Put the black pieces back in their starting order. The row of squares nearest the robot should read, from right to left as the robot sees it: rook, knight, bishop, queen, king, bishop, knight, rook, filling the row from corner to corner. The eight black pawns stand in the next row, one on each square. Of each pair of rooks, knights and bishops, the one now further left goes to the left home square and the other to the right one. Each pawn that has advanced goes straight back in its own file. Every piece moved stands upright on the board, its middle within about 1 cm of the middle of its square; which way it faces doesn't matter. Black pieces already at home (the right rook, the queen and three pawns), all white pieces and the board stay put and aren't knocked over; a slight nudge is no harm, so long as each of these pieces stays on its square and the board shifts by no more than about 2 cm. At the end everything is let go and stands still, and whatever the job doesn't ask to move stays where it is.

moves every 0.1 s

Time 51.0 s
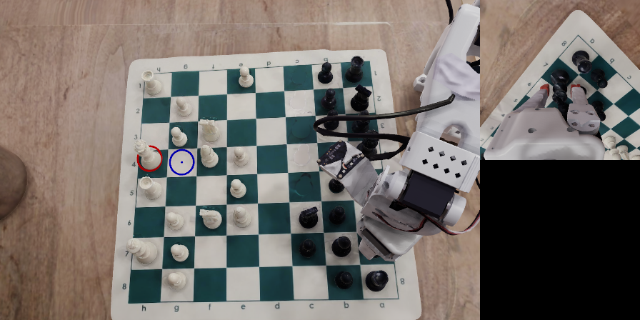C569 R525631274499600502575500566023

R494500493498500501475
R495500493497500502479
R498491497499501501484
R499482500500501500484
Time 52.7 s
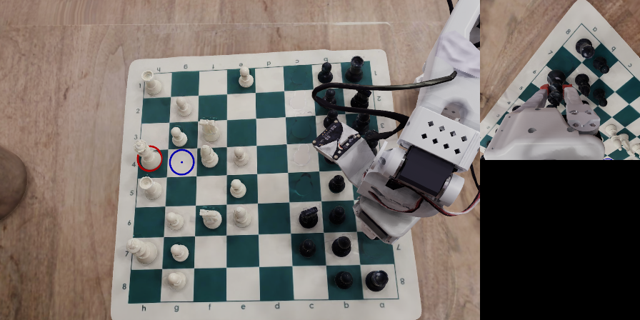C569 R524626279499600502575499566016

R503501536
R502504534
R502506530500501500490
R502509517
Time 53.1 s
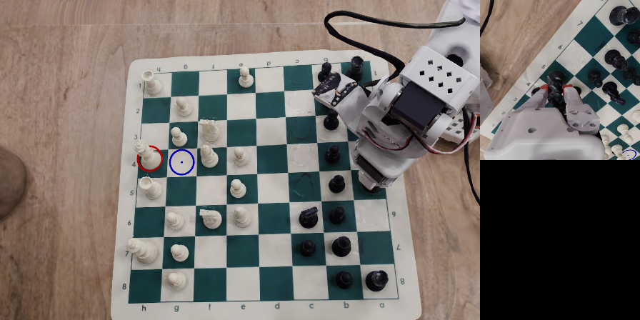C569 R525628292499600502575499566016

R501510505501502499490
R501508501501501499507
R501506500
R502504501500500500514
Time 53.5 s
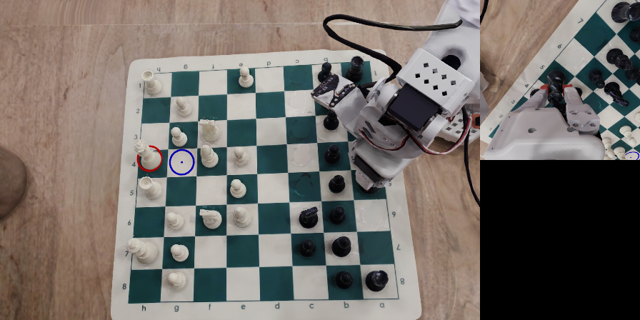C569 R525630292499600501575500566018

R504502502500500500514
R503501501500500500511
R502501500
R502501501
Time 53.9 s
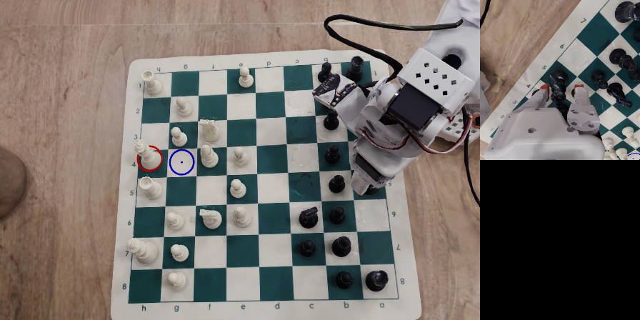C569 R525630292499600502575500566030

R502501501
hold
hold
hold
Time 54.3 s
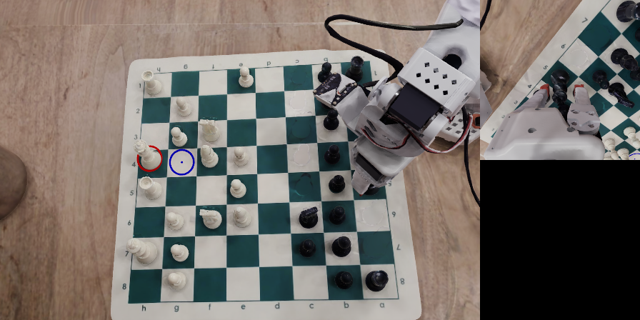C569 R525631293499600502575499566030

hold
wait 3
R497489497498500502500
R494479494496500504500
R495474496497500503500
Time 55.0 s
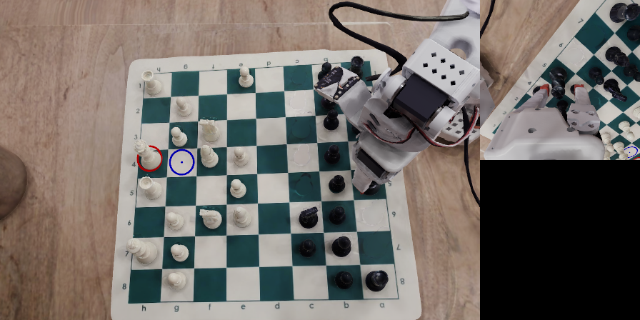C569 R525627292498600501576501566030

R498472500
R498478494501500499500
R496485487502499498500
R492498478503499498500
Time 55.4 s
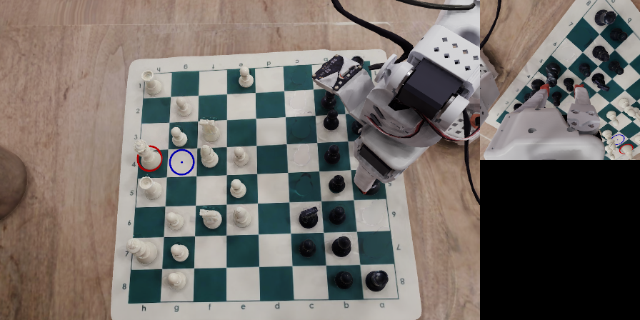C569 R524618289499600501575500566030

R487508472
R485513472500499500500
R484514472
R491509484
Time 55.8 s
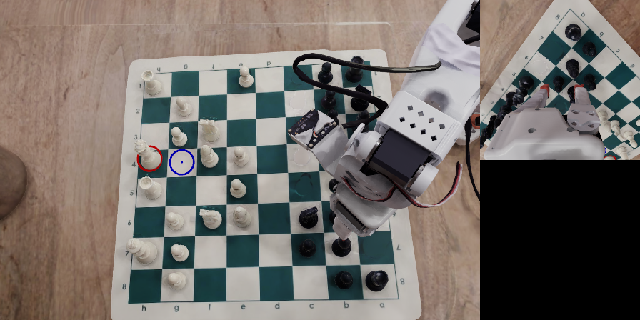C569 R518622278499600502575499566030

R498504495
hold
hold
hold
hold
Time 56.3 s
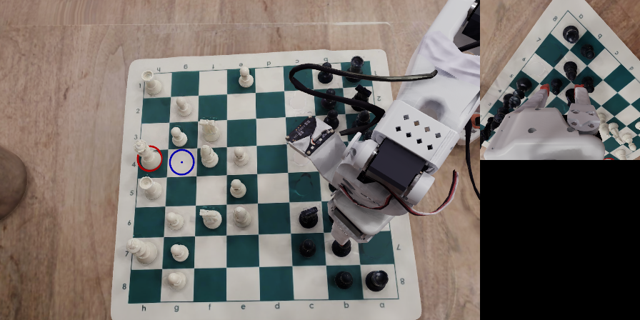C569 R518623278499600502575499566030

R497502495
R495503490501500499500
R497511493
R499518499502500499500
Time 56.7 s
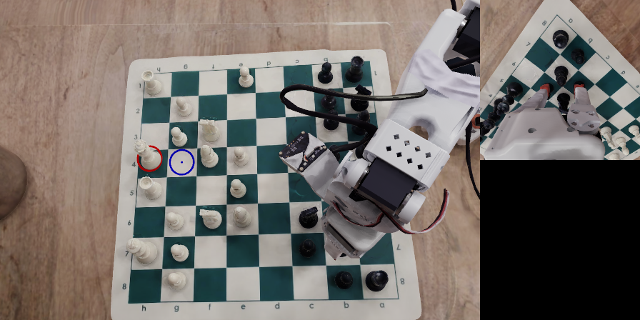C569 R516625274498600501575500566030

R500519501
R502520502
R501515500500501500500
R500511500
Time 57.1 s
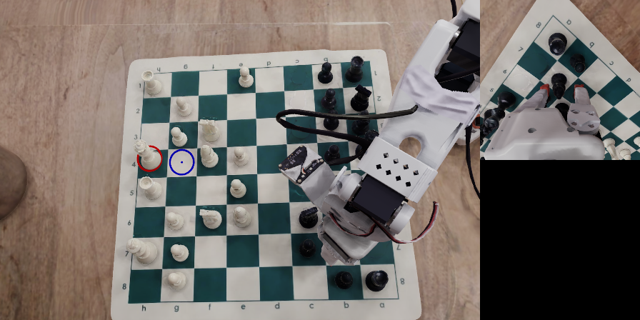C569 R516631273498600501575501566030

R497506499500500500487
R494502498500500500487
R493500498499500501474
R494499497498500501480
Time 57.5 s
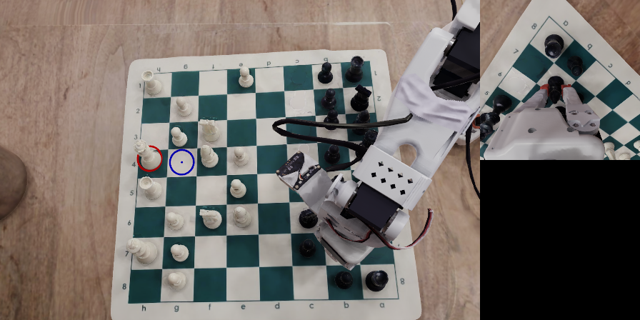C569 R515633272498600501575501566015

R497491500500500500486
R498482503501500499486
R499487502500500500486
R498495501
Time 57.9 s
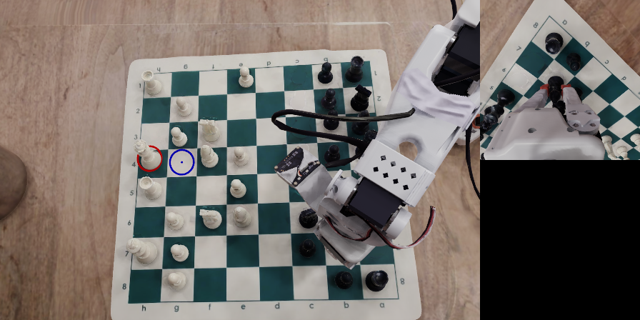C569 R515630273499600502576500565015

R498499501
R498499501
R498499502
R498499502
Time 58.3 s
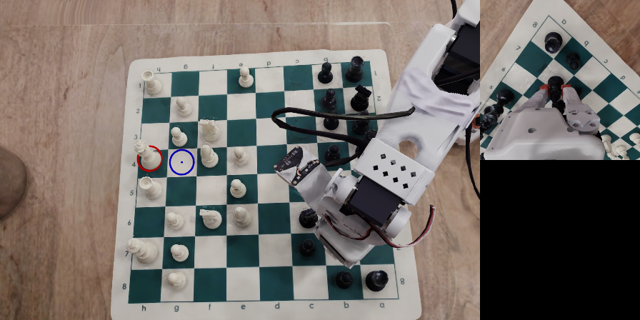C569 R515629273499600502576500565015

hold
hold
hold
hold
R513501510501500499490
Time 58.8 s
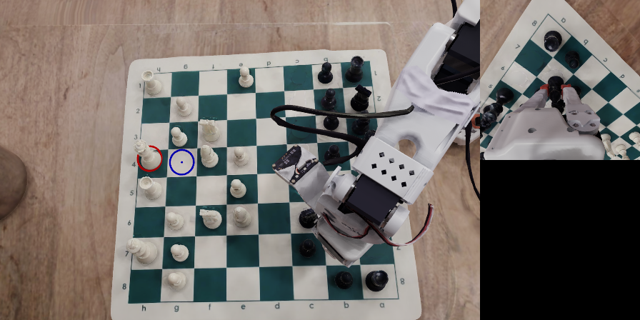C569 R515629274499600501576500566015

R525502521
R528504524
R527505521
R516508512
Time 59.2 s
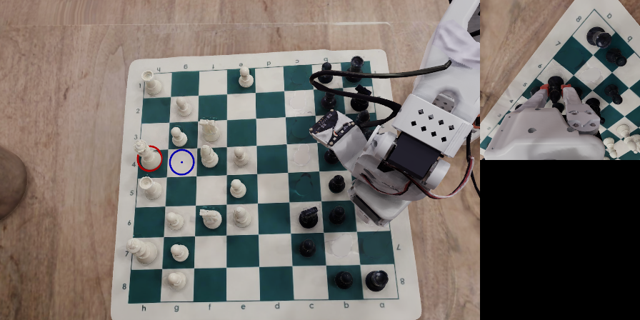C569 R524631283499600502575499566015

R506510502
R502508499501500500508
R502505500
R503503500500500500514
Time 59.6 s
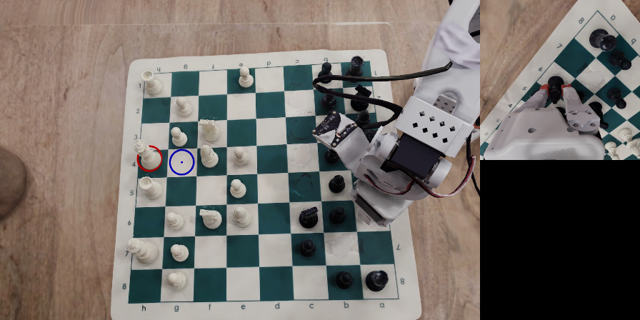C569 R525633283498600501575501566017

R503501499499500501514
R503501500500500500510
R502501500
hold
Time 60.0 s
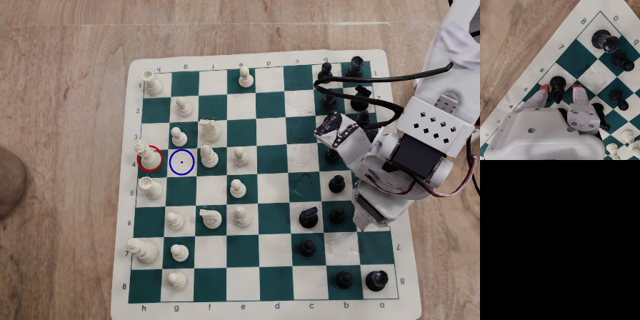C569 R525633283498600501575501566028

hold
hold
hold
hold
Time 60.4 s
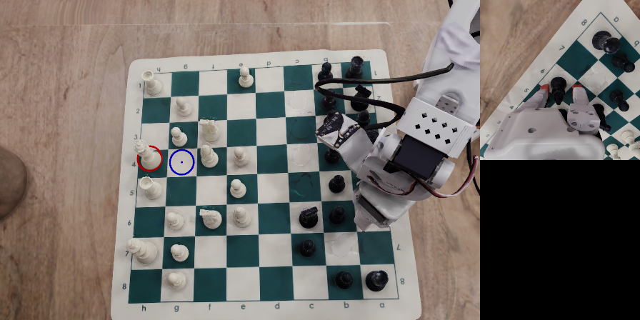C569 R525633283498600501575501566028

hold
R499492498499500501500
R497484496497500502500
R498479498
R498477498499499501500
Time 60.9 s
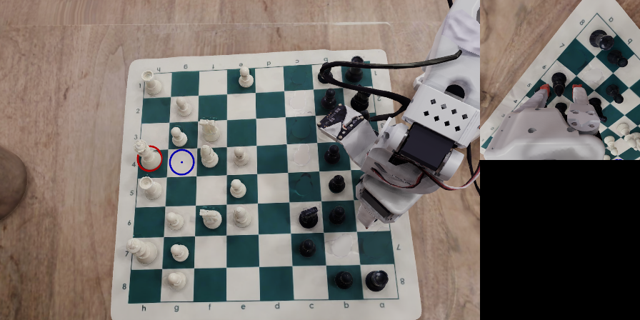C569 R526628283498600501575501566028

R492483501501484500500
R485489502502469499500
R480494503502461499500
R477498503502455499500
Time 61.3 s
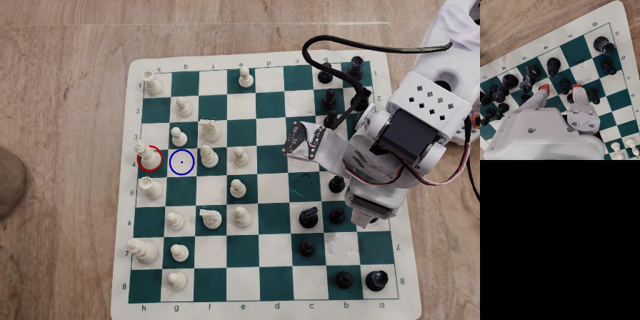C569 R520623283498600501532500595028

R476500504502453498500
R476502505501454499500
R479503504501460499495
R482502504501465499495
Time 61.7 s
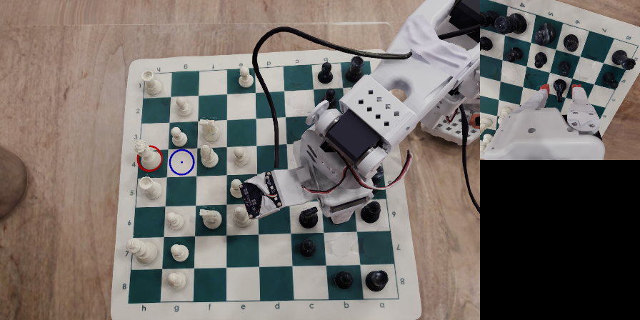C569 R512624283499600501465498594026

R489501503500481499500
R496500502
R498499502
R498499501
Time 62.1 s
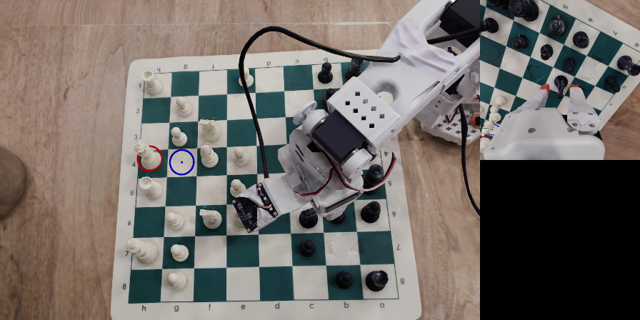C569 R510625284499600502457498590024

R498499501
R498499502
hold
hold
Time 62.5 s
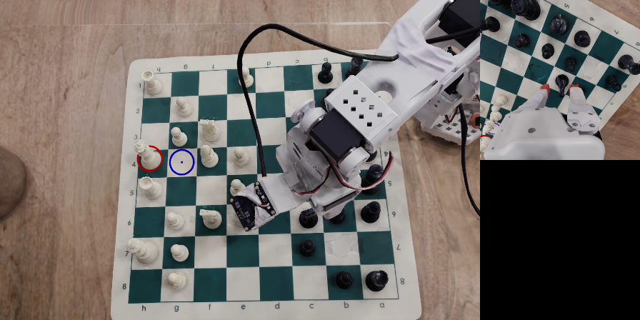C569 R510624284499600502456498590024

hold
hold
R497503497
R494506494501500499500
R495513496
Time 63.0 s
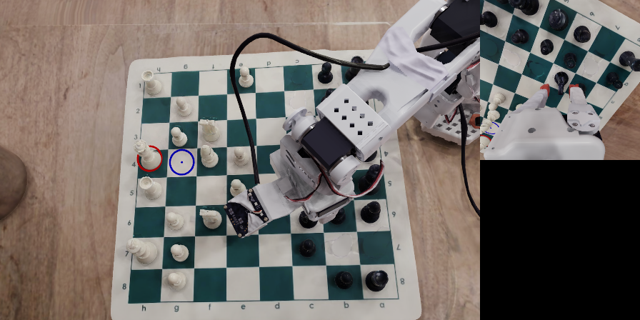C569 R508626283500600502456498590024

R499519498501500499500
R500517499
R500515499500500500500
R501508494499500501485
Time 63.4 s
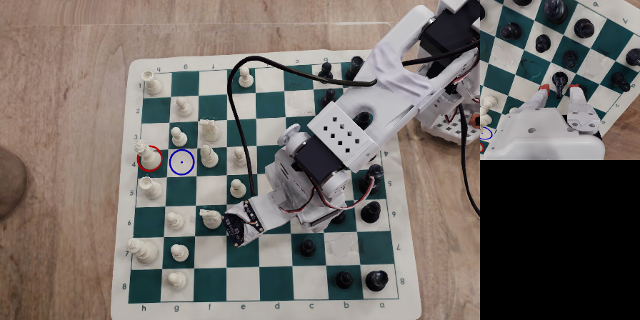C569 R507631282499600502456498590024

R503502491499500501485
R502500491498499502482
R502500493498499502489
R502491496500500501493
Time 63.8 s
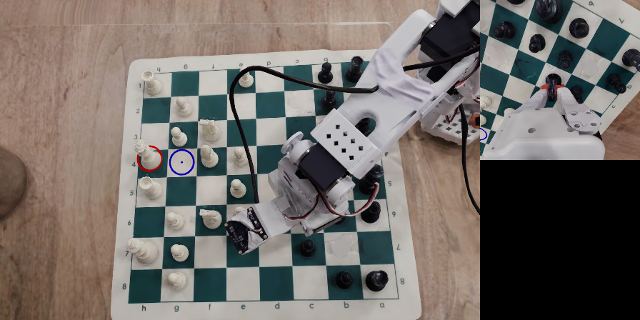C569 R508632280499600502455498589007

R503482499500500499493
R502487499500500500493
R500494497
R500498497
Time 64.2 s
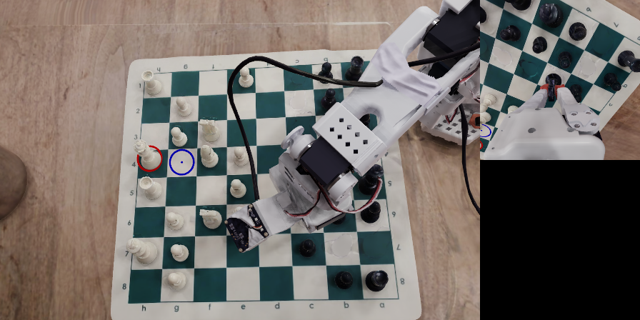C569 R508629281500600503455498589007

R500499497
R501499498
R501499498
hold
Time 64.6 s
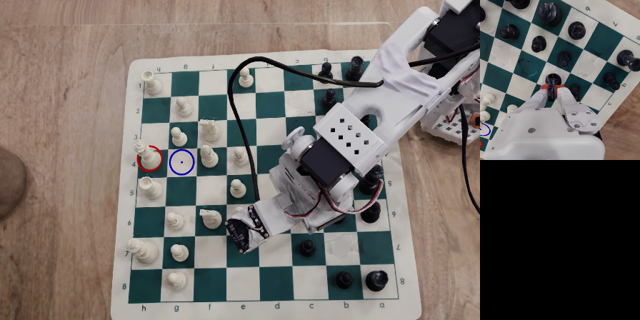C569 R508628280499600502455498589007

hold
hold
R510500491500496500493
R521501483501492499493
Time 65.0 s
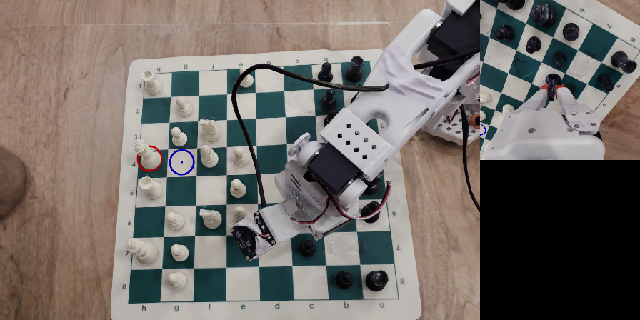C569 R509628279499600502454498589007

R531501483501487499493
R536501486500486500493
R536504492500487500493
R534507496500487500493
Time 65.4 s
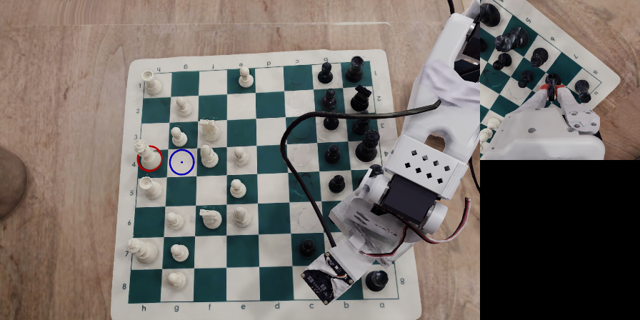C569 R525629272499600502437498578007

R519509499501493500493
R506511500
R500509502501500500507
R501507502
